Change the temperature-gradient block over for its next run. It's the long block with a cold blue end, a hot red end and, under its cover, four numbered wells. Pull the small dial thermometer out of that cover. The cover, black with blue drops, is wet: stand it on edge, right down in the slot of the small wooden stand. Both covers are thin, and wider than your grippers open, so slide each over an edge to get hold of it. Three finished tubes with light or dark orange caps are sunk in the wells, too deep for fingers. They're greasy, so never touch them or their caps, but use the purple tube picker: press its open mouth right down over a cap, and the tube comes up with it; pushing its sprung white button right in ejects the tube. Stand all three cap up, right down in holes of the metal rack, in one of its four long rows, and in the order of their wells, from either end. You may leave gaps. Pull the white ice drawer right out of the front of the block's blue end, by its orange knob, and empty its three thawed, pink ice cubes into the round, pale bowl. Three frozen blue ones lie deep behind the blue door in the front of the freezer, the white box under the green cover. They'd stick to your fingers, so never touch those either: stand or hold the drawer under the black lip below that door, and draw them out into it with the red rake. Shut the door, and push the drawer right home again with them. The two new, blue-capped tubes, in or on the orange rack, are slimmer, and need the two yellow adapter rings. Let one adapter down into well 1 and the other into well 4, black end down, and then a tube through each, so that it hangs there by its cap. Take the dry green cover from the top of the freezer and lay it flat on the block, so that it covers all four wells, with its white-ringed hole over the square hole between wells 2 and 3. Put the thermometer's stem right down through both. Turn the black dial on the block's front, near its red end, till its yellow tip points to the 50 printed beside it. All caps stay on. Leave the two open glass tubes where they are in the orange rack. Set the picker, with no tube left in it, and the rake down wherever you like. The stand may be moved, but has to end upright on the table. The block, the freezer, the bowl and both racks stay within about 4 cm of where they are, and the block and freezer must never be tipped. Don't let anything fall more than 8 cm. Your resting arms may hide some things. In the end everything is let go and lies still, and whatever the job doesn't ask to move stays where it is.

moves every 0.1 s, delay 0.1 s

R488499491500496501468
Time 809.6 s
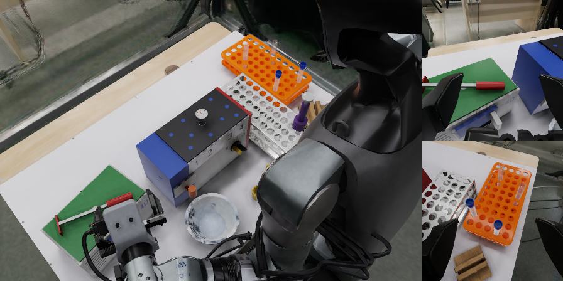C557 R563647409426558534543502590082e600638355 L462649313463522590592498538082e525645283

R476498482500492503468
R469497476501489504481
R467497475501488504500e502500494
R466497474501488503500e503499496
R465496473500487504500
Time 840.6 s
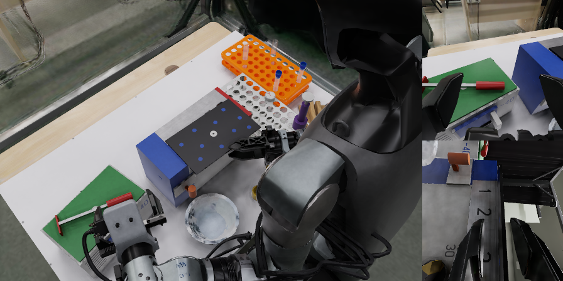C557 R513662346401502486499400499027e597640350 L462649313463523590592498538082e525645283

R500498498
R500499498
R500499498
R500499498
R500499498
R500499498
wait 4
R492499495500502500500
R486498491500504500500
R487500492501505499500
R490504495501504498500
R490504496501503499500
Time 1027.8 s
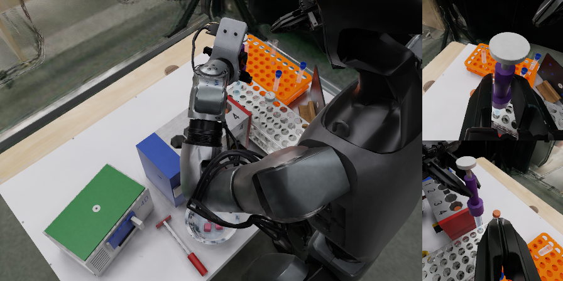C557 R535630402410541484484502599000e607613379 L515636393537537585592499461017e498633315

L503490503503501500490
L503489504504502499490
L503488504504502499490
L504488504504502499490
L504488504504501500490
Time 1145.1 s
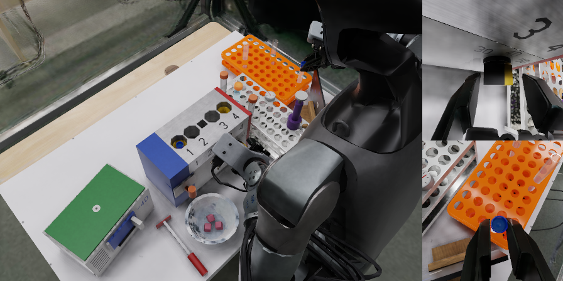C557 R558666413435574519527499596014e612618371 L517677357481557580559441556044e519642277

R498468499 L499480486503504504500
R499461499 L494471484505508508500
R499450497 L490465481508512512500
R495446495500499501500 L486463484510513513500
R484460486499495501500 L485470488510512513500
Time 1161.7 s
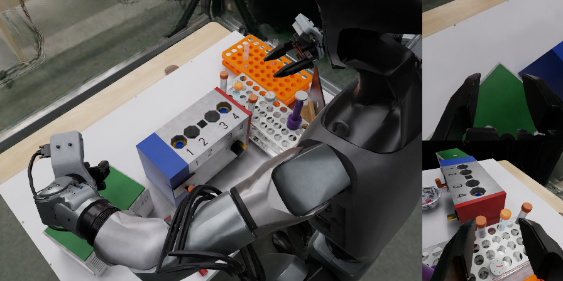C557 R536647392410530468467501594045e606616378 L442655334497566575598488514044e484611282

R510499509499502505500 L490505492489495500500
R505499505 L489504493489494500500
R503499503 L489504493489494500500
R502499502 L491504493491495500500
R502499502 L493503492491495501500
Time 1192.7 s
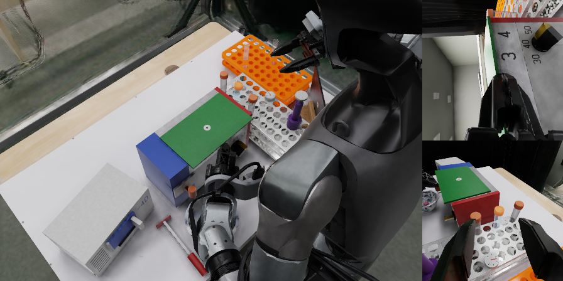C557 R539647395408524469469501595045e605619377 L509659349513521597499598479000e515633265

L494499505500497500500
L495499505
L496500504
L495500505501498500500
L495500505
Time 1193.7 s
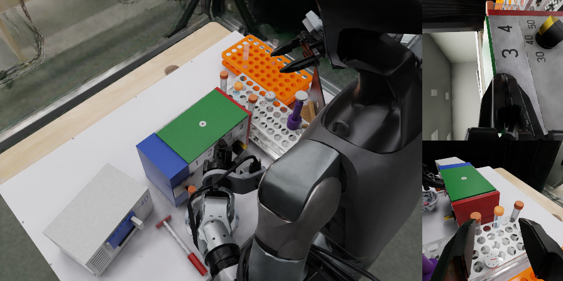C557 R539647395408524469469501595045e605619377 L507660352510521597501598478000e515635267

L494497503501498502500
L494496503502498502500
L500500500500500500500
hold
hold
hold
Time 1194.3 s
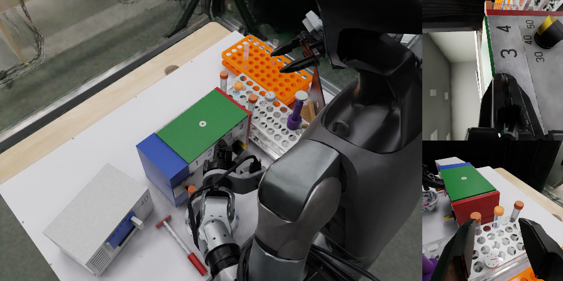C557 R539647395408524469469501595045e605619377 L508660352510522597501597478000e515635267

hold
R504512500502499495500 L501495493
R508525501503498489500 L503490486
R511534501505497486500 L498481480502498501500
R511533500504497486500 L493475481504496501500
R509526499504498489500 L491478486504496501500
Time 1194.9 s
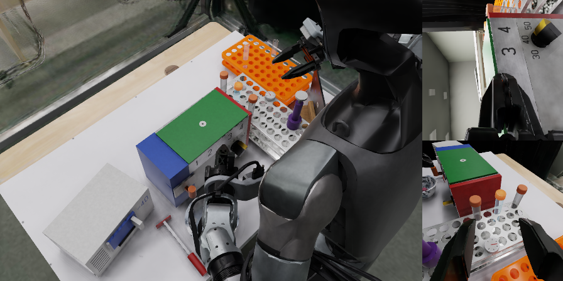C557 R541654396412535469467501594045e604619377 L508657347509523597501597477000e516631263

R507520499503498491500 L490480490505496502500
R505516500502498493500 L490483491504496502500
R503514501502499495500 L491485491503496501500
R503512500501499495500 L492487493502497501500
R503509499501499496500 L493489495502498501500
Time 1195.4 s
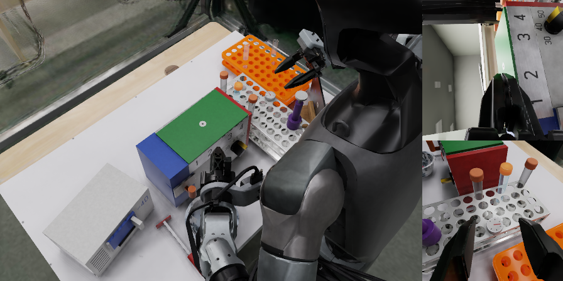C557 R544661396417546468465501594045e603620378 L505651342504519598502598481000e518625258

R502508500501499497500 L494491495
R503508500501499497500 L494492495502498501500
R503508501501499497500 L495492495
R502507500501499497500 L496492495502498501500
R501505499 L497494497
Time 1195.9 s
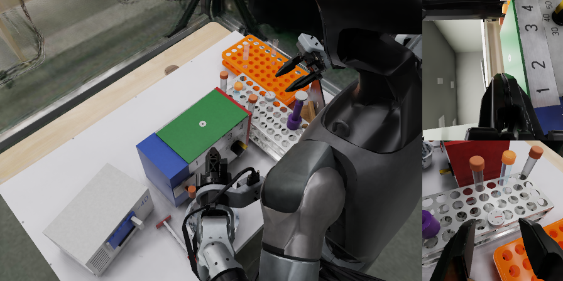C557 R545664396419549468464501593045e602620378 L503648339501517598501598483000e518623256

R500503499 L498497498
R500502499 L499498499
L499498499
hold
hold
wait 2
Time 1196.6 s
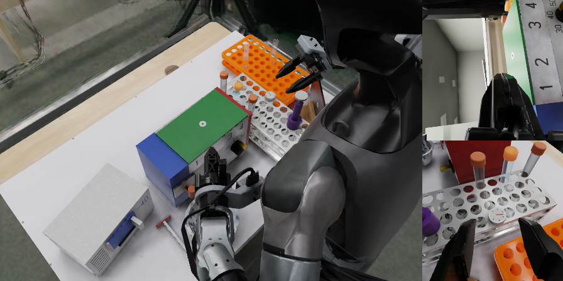C557 R545665396420550468463501593045e602621378 L502647339500516599501599484000e518622256

hold
hold
hold
hold
R495508499
R491515498
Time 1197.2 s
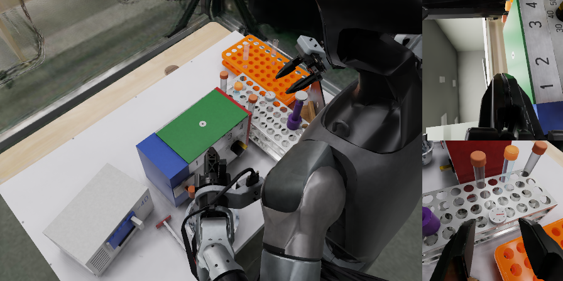C557 R544665396420550468463501593045e601621378 L502647339500516599501599484000e518622256

R492515498
R495514499
R495512499
R495510499
R497509499
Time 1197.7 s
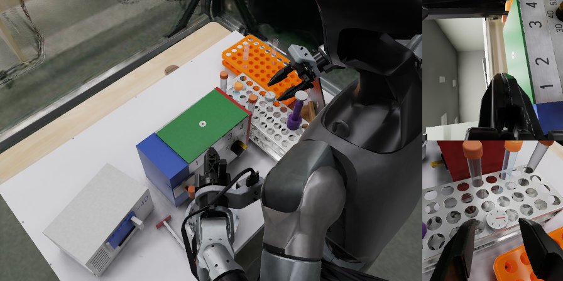C557 R541671395420550468464502593045e596625378 L502647339500516599501599484000e518622256

R498506499
R497504498
R496504497
R494505497
R494504497
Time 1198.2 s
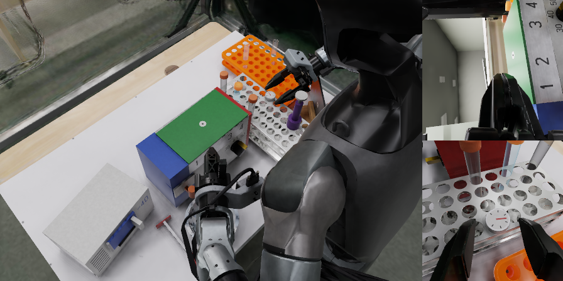C557 R539674394420551468464502593045e594627377 L502647339500516599501599484000e518622256

R497503498
R500502498
R500502498
R501502498
R501502498
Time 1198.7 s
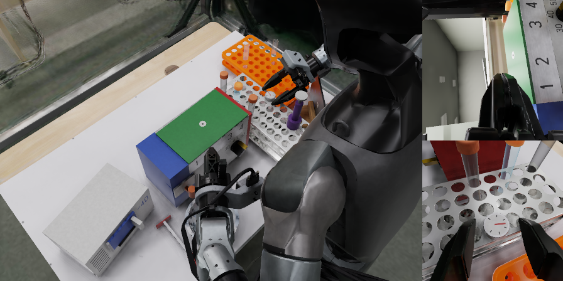C557 R538674394419550468464501593045e593627377 L502647339500516599501599484000e518622256

R501502498
R501502498
R501502498
R501502498
R501502498
R501502498
R501502499
R501502499
R501502499
R501500499
R502499499
R502499498500500499493
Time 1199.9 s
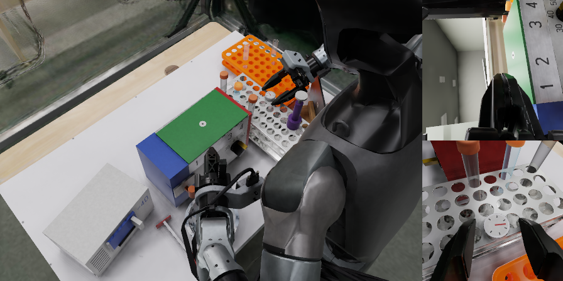C557 R537674394419550468464500593045e593627377 L502647339500516599501599484000e518622256

R502499499500500499493
R501499500500500500486
R500499502500500500486
R500499502500501500486
R500499503500501500486
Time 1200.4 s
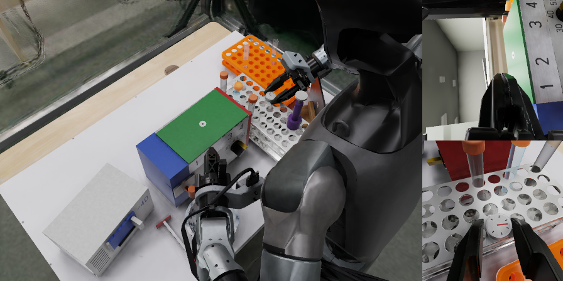C557 R538674393420551467462501593027e594627377 L502647339500516599501599484000e518622256

R500499502500501500486
R501499502500501500493
R500499502500501500493
R500492502500501500493
R501486502
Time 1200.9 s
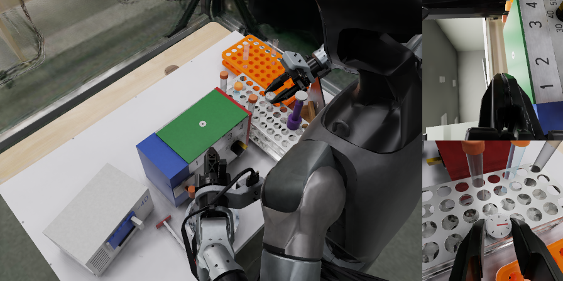C557 R538674393421551467463502593026e594626377 L502647339500516599501599484000e518622256

R500480502
R496476501
R495468502500501503490
R495460503500501503490
R494453502500501504490
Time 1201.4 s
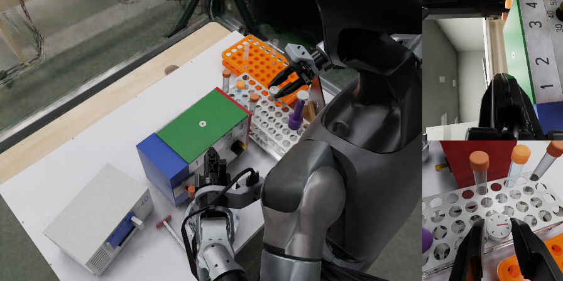C557 R540667393422554467462502593026e600621379 L502647339500516599501599484000e518622256

R494450502500501504490
R494445501500501504490
R493441500499500504490
R482448491499501504490
R471457483499502505490e501488503
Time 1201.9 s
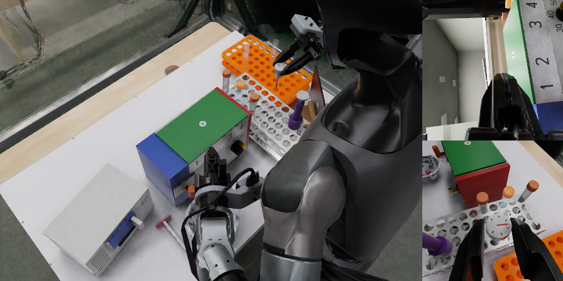C557 R539648394422554468463502593026e606609381 L502647339500516599501599484000e518622256

R465469476500502504490e496499504
R465474477501502504490
R471480481501502503490
R472484480
R470487478499502501490
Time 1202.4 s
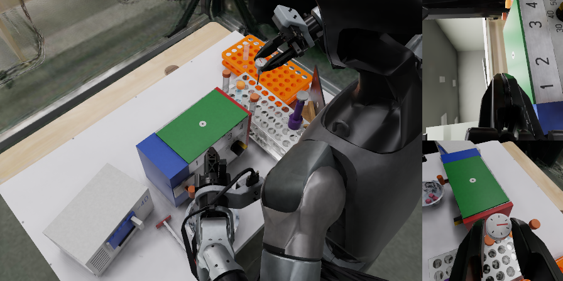C557 R527638385420552470466500594026e603607383 L502647339500516599501599484000e518622256

R474489479
R475491478499503500490
R472492477500503501490
R474491478
R475495479500503500490
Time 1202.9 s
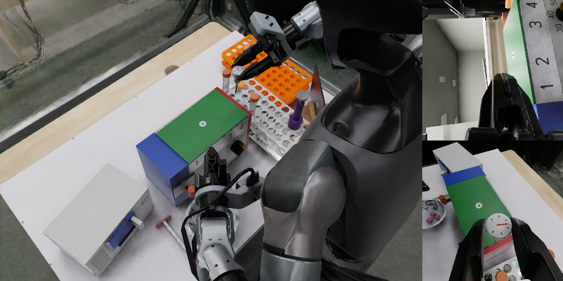C557 R514634374419551472468500595026e594611386 L502647339500516599501599484000e518622256

R472497478500504500490
R475497479
R479500483501503500490e471515497
R481501487501503501490e475515495
R481499487500503502490
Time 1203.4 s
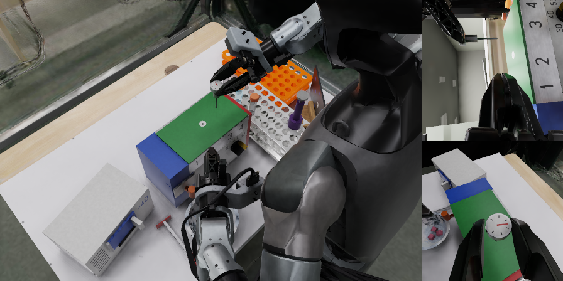C557 R504635364418552475471501596026e581617387 L502647339500516599501599484000e518622256

R484497496502504502490
R487497495
R492499497
R495501500
R496502501
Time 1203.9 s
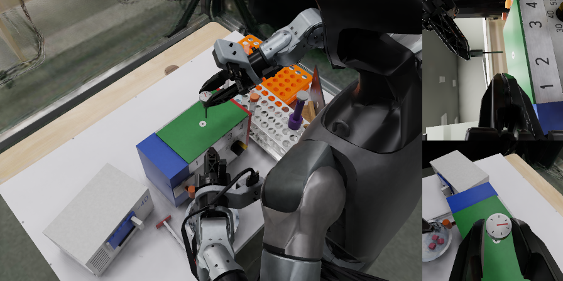C557 R499637360418553477474501596026e574621385 L502647339500516599501599484000e518622256

R496501500500500503490
R496501499500500503490
R496501500500500503490
R496498500500500503490
R496495500500500503490
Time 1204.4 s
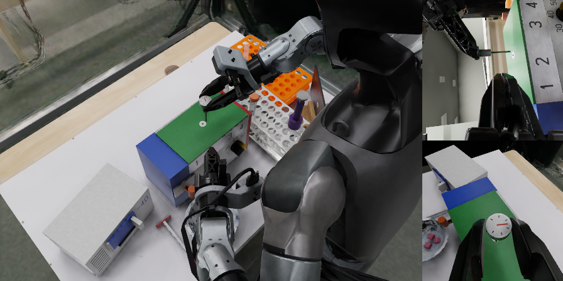C557 R499640361418553478475500597026e575622384 L502647339500516599501599484000e518622256

R496493500500500503490
R497493500500500503490
R497493500500500503490
R497492500500500503490
R496492500500500503490
R497492499500499503490
R497492499500499503490
R497492500500500503490
R496492500500500503490
R496492500500500503490
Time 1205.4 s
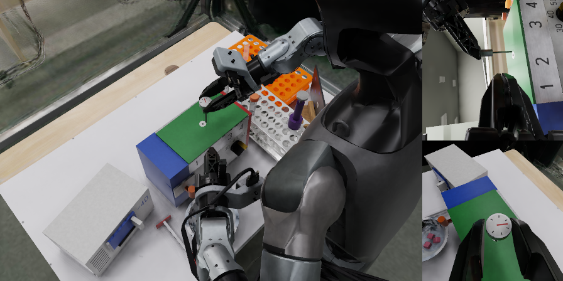C557 R499641361418553478474500597026e575622384 L502647339500516599501599484000e518622256

R496492500500500503490
R497492500500500503490
R497492500500500503490
R497492500500500503490
R497492500500500503490
R497492500500500503490
R497493500
R497494500
R498496500
R498497500
R498497500
R499497500
R499497500
R497499500498500500490
R495502501497500499490
R494504502496500499490
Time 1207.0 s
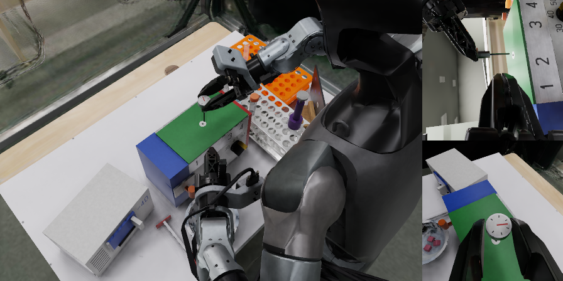C557 R498640361417552478475501597026e575622384 L502647339500516599501599484000e518622256

R496502502
R498501501
hold
hold
hold
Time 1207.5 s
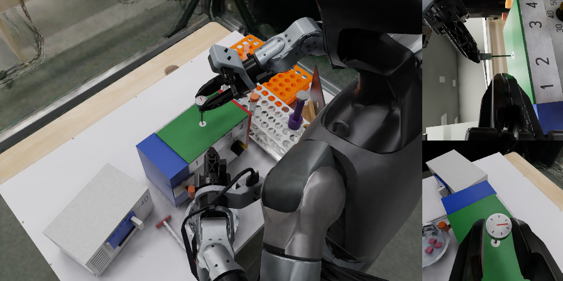C557 R497640361417551476475504597026e574623383 L502647339500516599501599484000e518622256

R499502499
R500504499
R500505499
R500506500
R500507500
R501509500
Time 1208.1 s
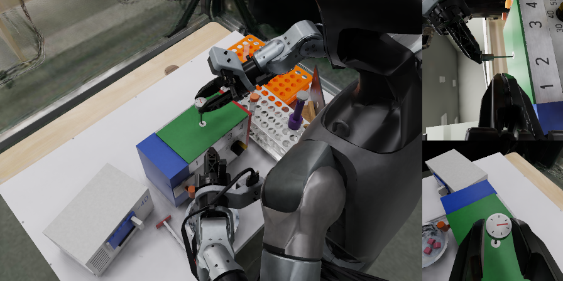C557 R496641361417551476475503597026e574623383 L502647339500516599501599484000e518622256

R502512500
R502514500
R500500500500500500490
R500500500500500500490
hold
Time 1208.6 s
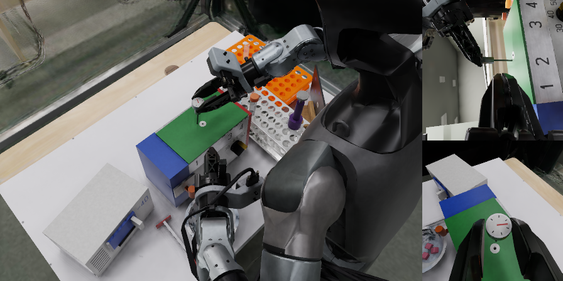C557 R495642361415547476474502597026e575624383 L502647339500516599501599484000e518622256

hold
hold
R504502500
R506502500
R507502500
R506502500
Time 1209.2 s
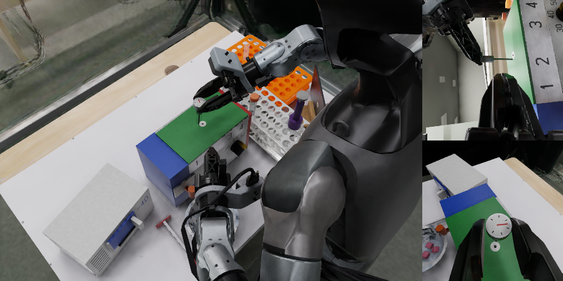C557 R496642361415547476474503597026e575624383 L502647339500516599501599484000e518622256

R506503500
R505503500
R505503500
R505504500
R505504500
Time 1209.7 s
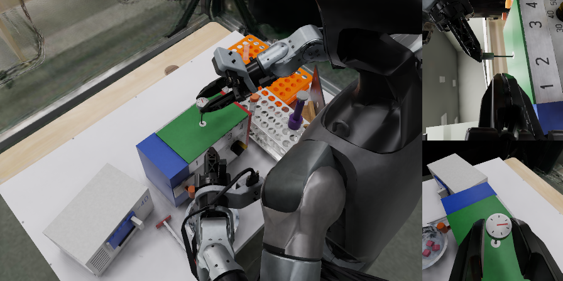C557 R497642361415547476474503597026e577624383 L502647339500516599501599484000e518622256

R504503500
R502502500
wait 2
R500502500
R500505500500500499490
R500507500
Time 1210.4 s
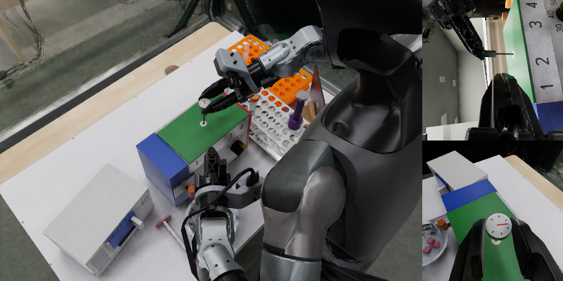C557 R498643361416548476474503597026e578624383 L502647339500516599501599484000e518622256

R499509500500500498490
R499509500
R499509501500500498490
R499506500
R499507500
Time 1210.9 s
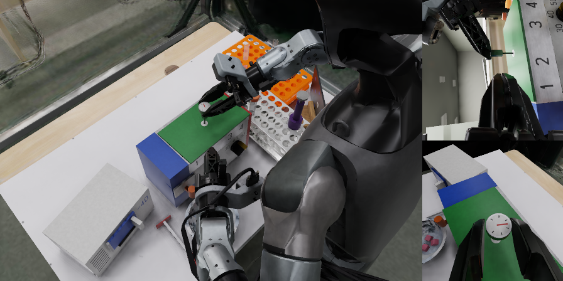C557 R498646361417550476475504597026e578625382 L502647339500516599501599484000e518622256

R499507500
R499507500500500499490
R499507500
R499508500
R499506500
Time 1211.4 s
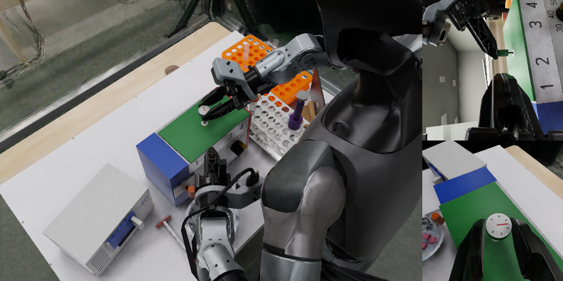C557 R498649362417551476475504597026e577625382 L502647339500516599501599484000e518622256

R499507500500500499490
R499507500
R499507500
R499503499
R500502499
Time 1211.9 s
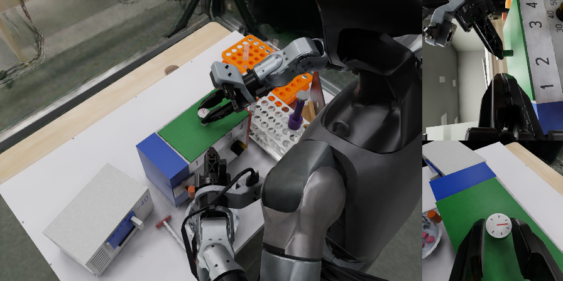C557 R498651362418552477475504597026e577626381 L502647339500516599501599484000e518622256

R501502499
R500502499
R500502499
R501502499
R501502499
R501502499
R501502499
R501502499
R501502499
R501502499
R501502499
R501502499
hold
hold
R500500500
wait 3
R500500500500500500524
R500500500500500500524
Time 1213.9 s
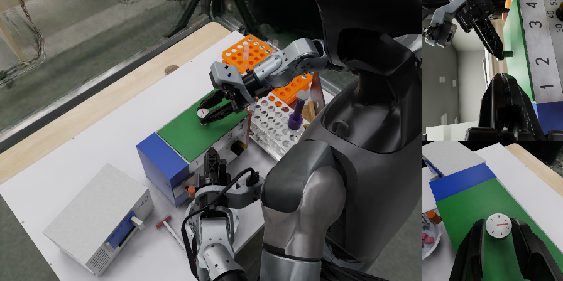C557 R498652362418552477475504597029e577626381 L502647339500516599501599484000e518622256

R499497500500500502516
R498496500
R498496500
R497495501
R497496501
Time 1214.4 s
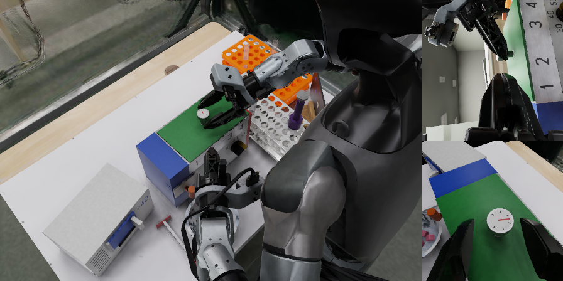C557 R498653361418553476475504597048e578626381 L502647339500516599501599484000e518622256

R505489503
R512481505
R518474506
R519472504499500504500
R522471506498499507500
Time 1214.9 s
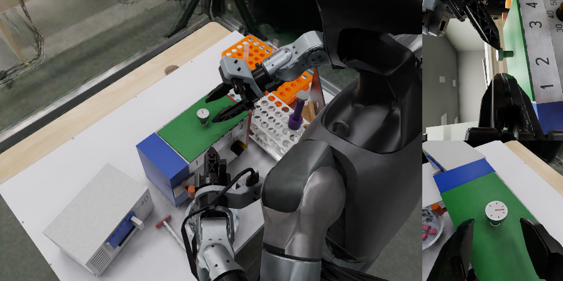C557 R503648364419553477475503597048e583624382 L502647339500516599501599484000e518622256

R524469508498498511500
R526467510499497514500
R526464511500496517500
R514471507500497513500
R501477504501498510500
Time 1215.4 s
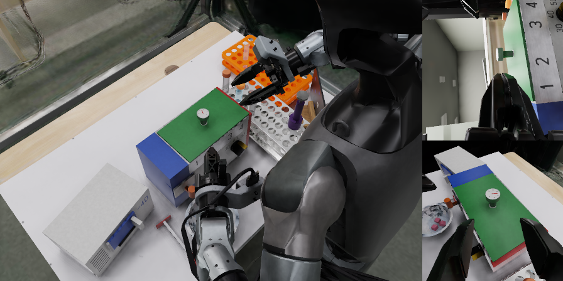C557 R517640368414544474473504596048e598618382 L502647339500516599501599484000e518622256

R496486501501499506500
R498492501501500503500
R498494501501500503500
R499495501
R499495502
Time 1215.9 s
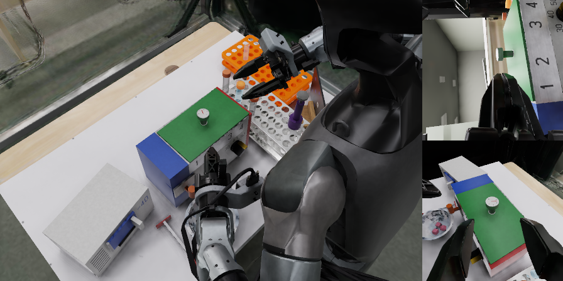C557 R517637369412540473472502596048e600617381 L502647339500516599501599484000e518622256

R499495502
R499496502
R499496502
R499496502
R499496502
R499496502
R499496502
R499497502
R499497502
R499497502
R499497502
R499497502
R499497502
R499498502
R500498502
